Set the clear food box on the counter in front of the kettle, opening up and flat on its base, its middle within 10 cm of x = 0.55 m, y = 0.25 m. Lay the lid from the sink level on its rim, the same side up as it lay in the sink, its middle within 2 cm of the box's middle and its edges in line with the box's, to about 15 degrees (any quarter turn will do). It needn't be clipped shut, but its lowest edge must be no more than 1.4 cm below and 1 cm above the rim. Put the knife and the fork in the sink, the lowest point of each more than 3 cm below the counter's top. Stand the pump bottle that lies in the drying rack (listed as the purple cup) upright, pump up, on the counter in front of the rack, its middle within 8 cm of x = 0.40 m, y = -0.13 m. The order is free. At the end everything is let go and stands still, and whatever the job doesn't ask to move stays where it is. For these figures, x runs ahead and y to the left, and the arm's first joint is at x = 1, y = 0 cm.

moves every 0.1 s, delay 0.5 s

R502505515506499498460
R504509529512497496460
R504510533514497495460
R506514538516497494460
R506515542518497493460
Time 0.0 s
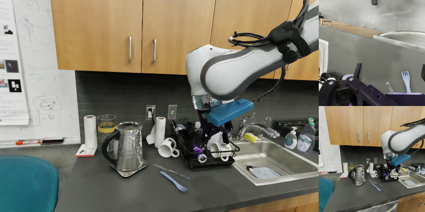C515 R556571371532595502414530459087e619465295

R505513537516497494463
R505514539517497494473
R505514542518497494482
R504512537516497495492
R504513539517497494500
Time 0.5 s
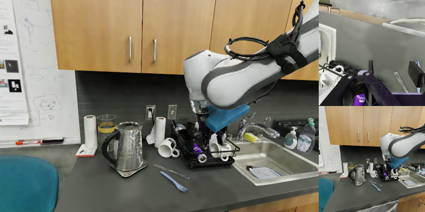C515 R557573380536592516417539460050e617464297

R504514542518497494500
R503512537516497495500
R502514539516497495500
R502514542517496495500
R500511538515497496500
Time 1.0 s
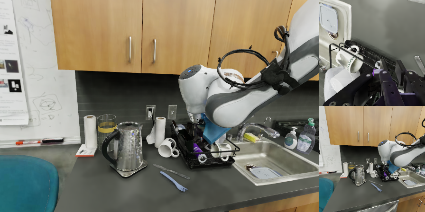C515 R559578395542584536422553466018e611464302

R499513540516496496500
R498513544517496495500
R499511539515497496500
R499513541516498495500
R500513545518497495500
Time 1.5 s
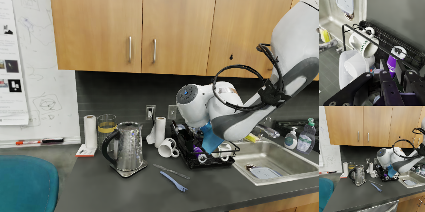C515 R562582408546570555429566476018e606464311

R499510540516498495500
R501515542514498496500
R504516544513498496500
R506516546513498496500
R506514536510499498500
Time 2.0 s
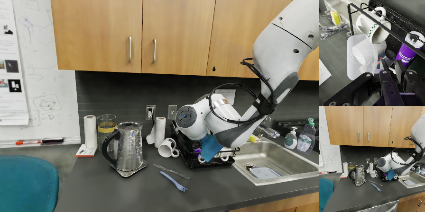C515 R564586422547555570434574486018e601467325

R506514531507500499500
R505512526505500499500
R506509525504500499500
R506508522503500500500
R506506520
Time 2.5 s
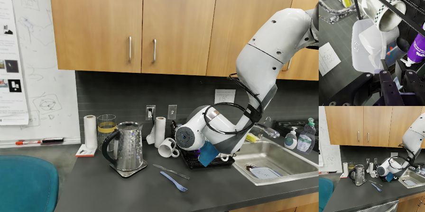C515 R565591435547539580440580497018e597472340

R506505517
R505504515503499500500
R504504514
R504504513
R504504513
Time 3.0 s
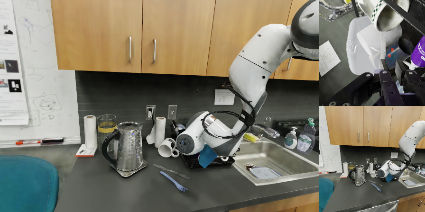C515 R568596443547535581441580500018e596476348

R503502511
R502501509
R502500507
R501499506
R501498505
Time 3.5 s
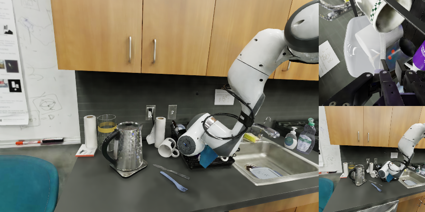C515 R569598447546534582441580500018e596478351

R501498505
R501498505
R501498505
R501498505
R502499504
R502499503
R501500502
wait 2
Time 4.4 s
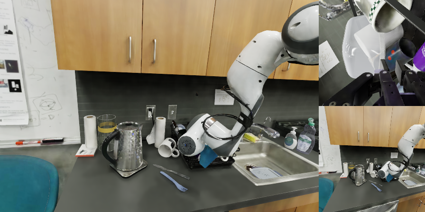C515 R570598448546534582440580501018e596479353

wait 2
R502500503
R503500505
R504500506
R504501507
R504501508
R503502507
R503502508
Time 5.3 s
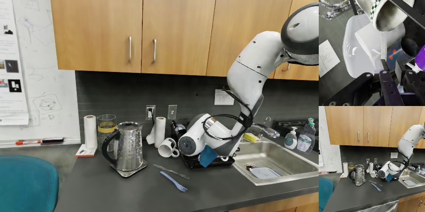C515 R570598449546533582441580501018e596479353

R503503508
R503503507
R503504507498499502500
R503505507
R502505507
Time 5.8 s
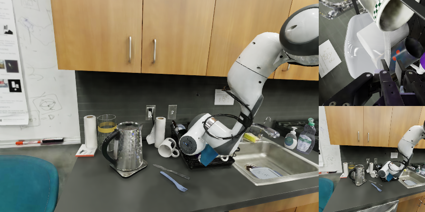C515 R572598452547532583441581502018e596480354

R502505507
R502506507
R501506506
R500506505
R500505504
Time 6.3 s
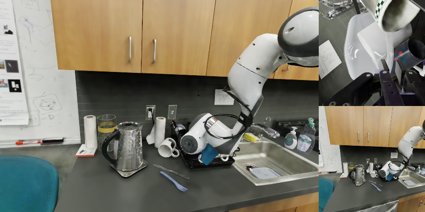C515 R574598454547532583441581503018e597480355

R500505504
R500505505
R500504504
R499504502
R498503501
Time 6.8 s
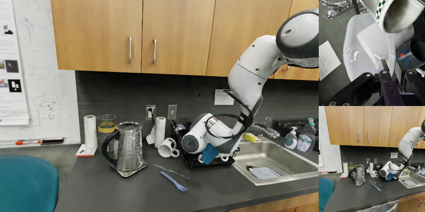C515 R575599457547532583441580503018e597481356

R498503500
R498502500
R498502500
R498502500
R498502500
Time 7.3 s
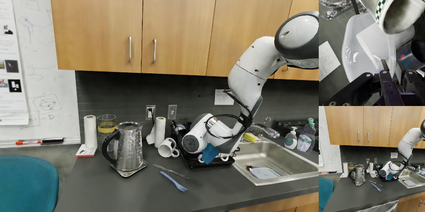C515 R575600458547532583441580503018e598482357

R498503500
R499502500
hold
R500500500500500500482
R500500500500500500482
R500500500500500500485
R500500500500500500491
R500500500500500500491
R500500500500500500491
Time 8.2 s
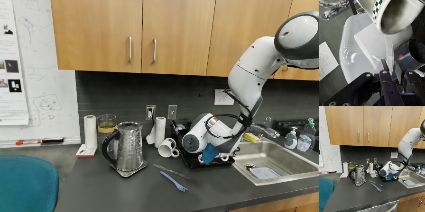C515 R575600458546533582440580501016e598482357

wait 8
R500475500501502497491
R501451500503503493491
R502427499504504489491
R502410496504505486491
R501428491503504489491
R496439480500504484491
R493450471497503479491
R489464462493503474491
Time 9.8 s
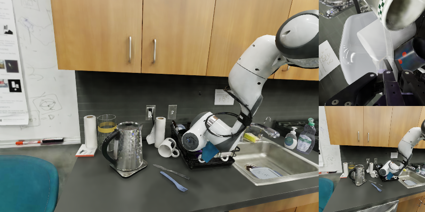C515 R575596460547531582441581503010e598480356

R485474457490502472491
R484481454489501471491
R485485454488501471491
R486486455488501471491
R486487456488501471491
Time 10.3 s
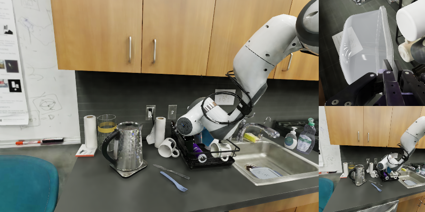C515 R573573459554521582456590506010e598474346

R485487457488501471491
R484488457488502471491
R483490457488502471491
R483492458488502471491
R481494458487502471491
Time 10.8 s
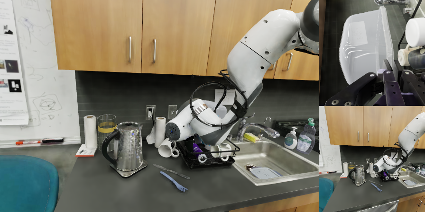C515 R565568447558513580487599493010e594474342

R480495458487502471491
R478496458488502471491
R475497458488502471491
R473499459488503472491
R471501459488503472491
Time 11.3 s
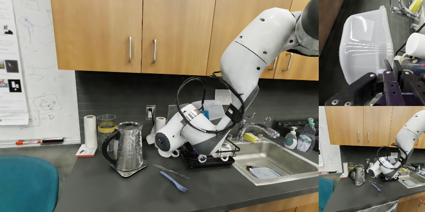C515 R558565434559504580521596480010e589475340

R470503459488503472491
R468505458488503471491
R467507458488504472491
R467508459489504472491
R476506468492504479491
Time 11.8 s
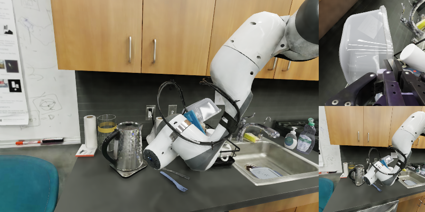C515 R548565421557495582552580468010e582478340

R476506468492504480491
R475506467491504479491
R480503472493505482491
R476504468492504480491
R474506465492504478491
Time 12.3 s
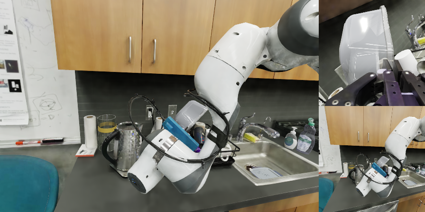C515 R535568409553488584575554461010e573484341

R479504470493504482491
R476505467493504480491
R473506466492504479491
R478504471493504482491
R475505468493503480491
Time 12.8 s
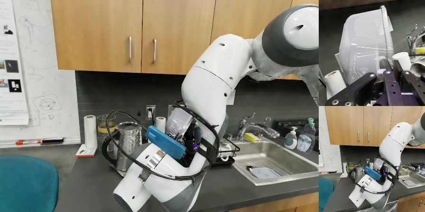C515 R526571401549485586584532457010e565490341

R473505466492503478491
R478502472494503481491
R474503469494502480491
R471504468493502478491
R476502473495502482491
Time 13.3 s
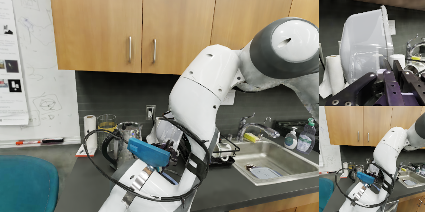C515 R516575392545483587589508455010e558497338

R473503471494502480491
R471504469494502478491
R476502474495502481491
R473504471494501480491
R471506469493501478491
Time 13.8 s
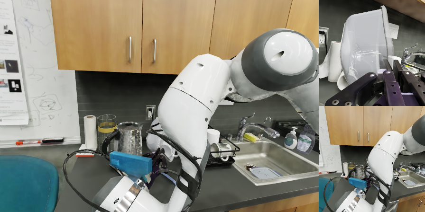C515 R507579383541482589588483456010e552503335

R478502475495502482491
R477505474495502480491
R477508474494502477491
R475512474493501474491
R475516474492501472491
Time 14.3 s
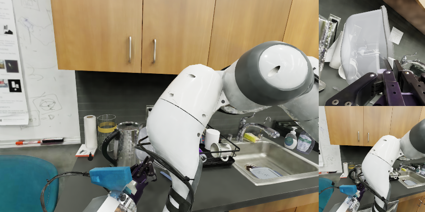C515 R497583374536482592583460460010e547509330

R478520476491501472491
R480523479490501471491
R483526483490501472491
R485527487490501472491
R487528489490501472491
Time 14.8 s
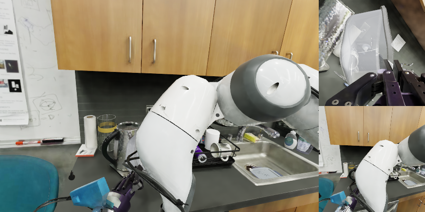C515 R487587366530484594570437467010e543515325

R488529490490500471491
R490528491490500472491
R491525491491500475491
R493520492493500479491
R495515493494500482491
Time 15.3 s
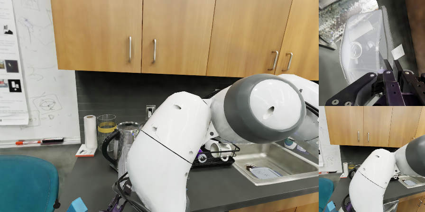C515 R481598360524488596545414478010e540522321

R496512494496500485491
R497509495497500487491
R498508495497501489491
R498507495498501490491
R498507495498500490491
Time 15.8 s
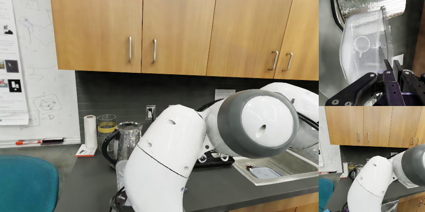C515 R478609358520494598519402490010e538527320

R499508495497500490491
R500507495498500492491
R501506495498501494491
R501505495499501496491
R501504495499501497491
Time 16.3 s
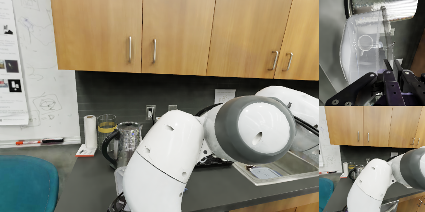C515 R477613358519496598507400494009e538529320

R501504495499501497491
R501504495499501497491
R501504495499501497491
R501504495499501497491
R501504495499501497491
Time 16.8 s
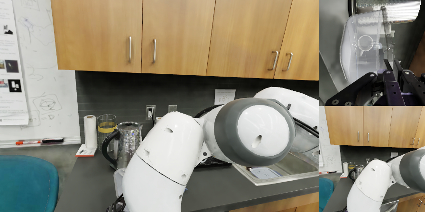C515 R477614358518496598502400495009e537530320

R501504495
R502503495
R502502496
R502501497
R503500498
R503500498
R503500498
R503500498
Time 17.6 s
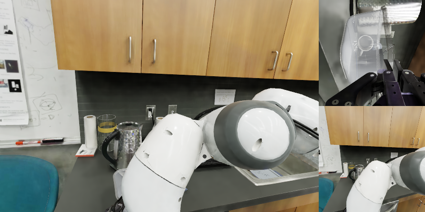C515 R476615358518496598500400496009e537531319

R503500498
R503500498
R503500498
R503500498
R503500499
R502499500
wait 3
R501499500500500500540
R501499500500500500540
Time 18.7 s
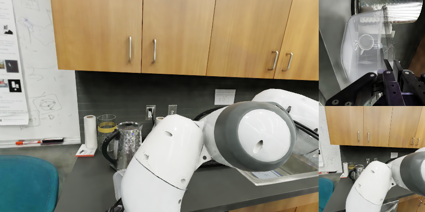C515 R477615357519496598499400496009e537531319

R501499501500500500540
R499498501500499501540
R499498501500499501540
R499498501500499501540
R499498501500499501540
R499498501500499501530
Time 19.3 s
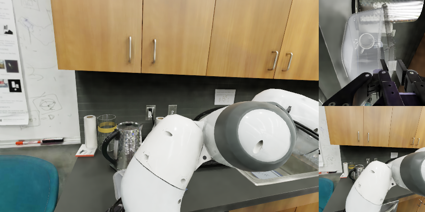C515 R477615357520497598499400497024e537531319

R499498501500499501521
R499498501500499501512
R499498501
R499498501
R499498501
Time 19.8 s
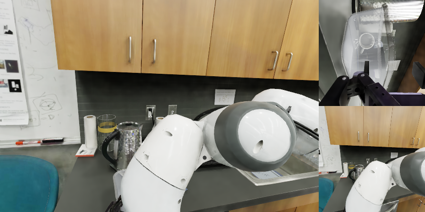C515 R477615357520497598499400497070e537531319

R499498501
R500498501
hold
hold
hold
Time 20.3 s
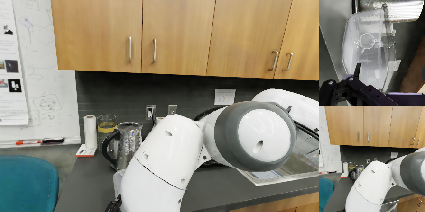C515 R477615357520497598499400497087e537531319

R498501487
R496501473500501501500
R509500476501506506500
R523499482501512511500
R538498494502518515500
R545497503501521518500
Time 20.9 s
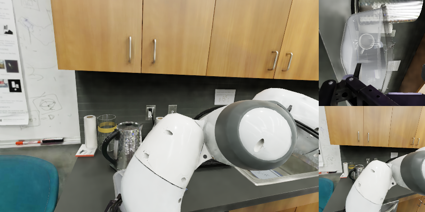C515 R477615357519497598500400497087e537531318

R549496509501523519500
R552494511500523520500
R539494507500517514500
R540492506500516513500
R543493504501516514500
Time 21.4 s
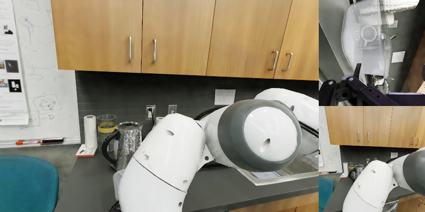C515 R483615351527499596510401496087e537530318

R536494501500513511500
R538495503500513513500
R541495505499514514500
R537496504499512513500
R540495506499513513500
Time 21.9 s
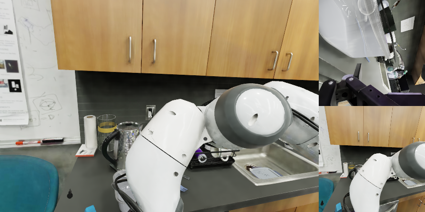C515 R498614356548507588530405491087e540525325

R543494506499514515500
R539495504499513513500
R541493505499513514500
R544493506499513515500
R540493504499512514500
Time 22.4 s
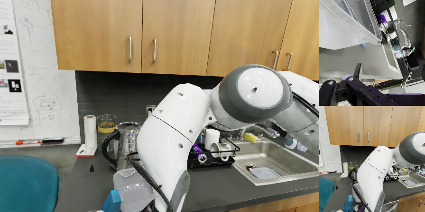C515 R511613358560515579543411484087e544517333

R543492506500513514500
R544492506500513514500
R543493505500513514500
R544492506500513514500
R545492507500513515500
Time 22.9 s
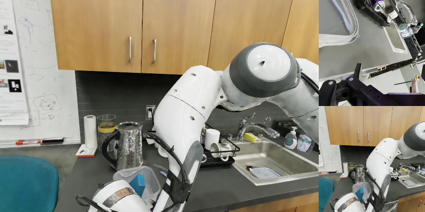C515 R526613362568526568555420476087e552507341

R544491508500513515500
R544491509500512515500
R544490510500512515500
R544490510500512515500
R531490506500509512500
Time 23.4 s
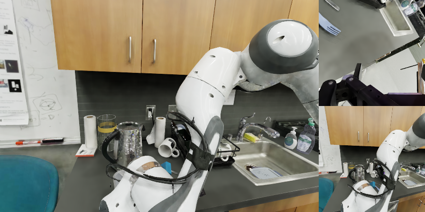C515 R542612366573537557562429466087e565494346

R531490507501508511500
R530491508501508512500
R534493510501510513500
R527492510501508511500
R528492513501508511500
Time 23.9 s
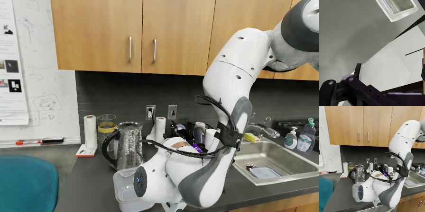C515 R560612370574550545567440456087e580481344

R529493515501508511500
R532494517500509512500
R525493516500506510500
R525494519500506510500
R526495521500506510500
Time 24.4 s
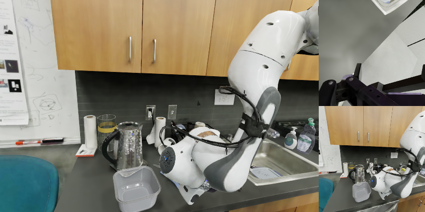C515 R575611374572558537568449447087e591472336

R529496524500507511500
R522496522500505509500
R523497525500504509500
R524498529501504510500
R529500533501504510500
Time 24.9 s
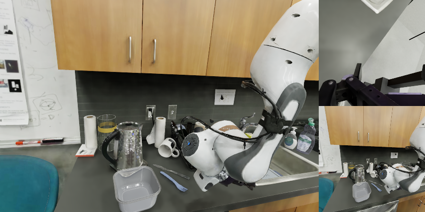C515 R589612378569566529567457439087e599467327

R523499529501503508500
R524501531501503508500
R523503533501503508500
R527504538501504509500
R522503533500503507500
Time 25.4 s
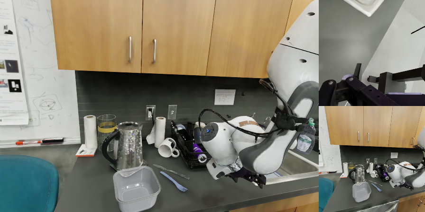C515 R601613383564574522564465431087e604465322

R523506536500504508500
R523508539500504508500
R526511545500504509500
R522511541500503507500
R523514543499503507500
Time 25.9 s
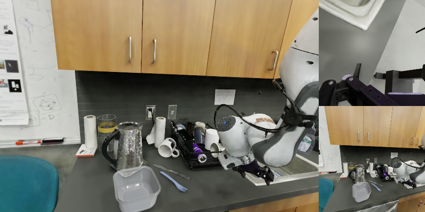C515 R613615391558580517560472425087e609465323

R523516546499504507500
R526518550500504507500
R522516545500503506500
R524518546500503506500
R524520548499504507500
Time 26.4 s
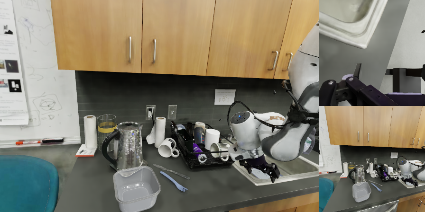C515 R624617398551585513556479420087e613466328

R527521552500504507500
R523519546499503506500
R523521546499504506500
R522523548499505507500
R524524552500506508500
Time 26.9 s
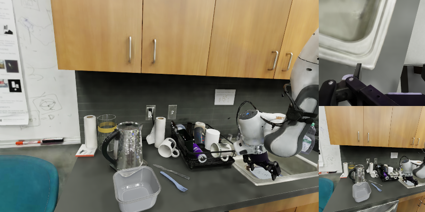C515 R632621408544589510551484415087e618468338

R521522546500504507500
R522524547499504507500
R522526548499504507500
R523527552500505508500
R518524546500504507500
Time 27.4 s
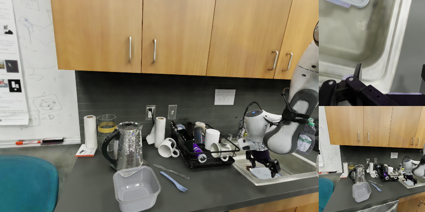C515 R641626419537592507545489411087e624473348

R518527547500504508500
R516528548500505508500
R517530553500505509500
R514526546500504508500
R515528547499504508500
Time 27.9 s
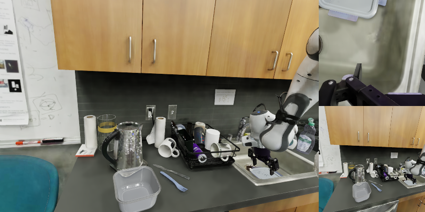C515 R649632431530595505537493407087e631480357

R515530547499505508500
R516531550498506509500
R513528543498505508500
R511529540498505508500
R508528536499504507500
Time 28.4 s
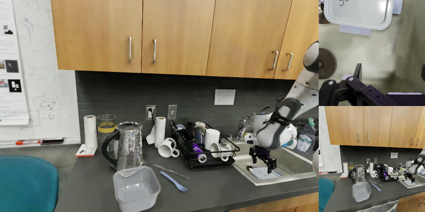C515 R656638443521598504530497404087e639489365

R506526533499503507500
R505524530498502506500
R503520525498502505500
R501519520498501504500
R499519515498499503500
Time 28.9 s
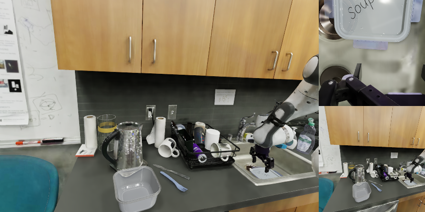C515 R662645454513599503521500402087e646499370

R498519511498499503500
R498518509498498502500
R498518509498498502500
R498517509
R498514509
